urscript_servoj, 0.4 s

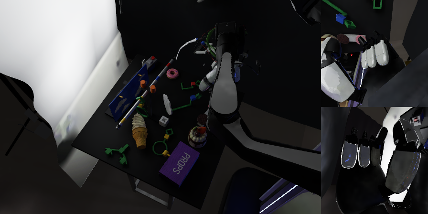R joints 35 -38 74 -33 -52 -54, 495 -414 233, 16 46 -87, -95 30 -1, 17, tips 36 92 69, 38 50 74, 22 74 7, 37 72 -7, 50 71 -23. L joints 3 -125 92 -13 77 132, 334 -128 96, 27 66 -70, -43 -57 -70, 45, tips 23 -106 80, 23 -35 81, 19 -76 9, 34 -74 0, 49 -77 -18. Camera 273 443 832, 21 -50 -84, -92 -40 0
servoj([0.6098, -0.6668, 1.2849, -0.5836, -0.9081, -0.9484]) # right
rq_move(208) # right
set_thumb([0.036, 0.092, 0.069]) # right
set_index([0.038, 0.050, 0.074]) # right
set_middle([0.022, 0.074, 0.007]) # right
set_ring([0.037, 0.072, -0.007]) # right
set_little([0.050, 0.071, -0.023]) # right
servoj([0.0513, -2.1761, 1.5989, -0.2222, 1.3526, 2.2993]) # left
rq_move(133) # left
set_thumb([0.023, -0.106, 0.080]) # left
set_index([0.023, -0.035, 0.081]) # left
set_middle([0.019, -0.076, 0.009]) # left
set_ring([0.034, -0.074, 0.000]) # left
set_little([0.049, -0.077, -0.018]) # left

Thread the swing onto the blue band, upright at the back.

rq_move(197) # right
servoj([0.0856, -2.2161, 1.6514, -0.2422, 1.3845, 2.3845]) # left
rq_move(138) # left
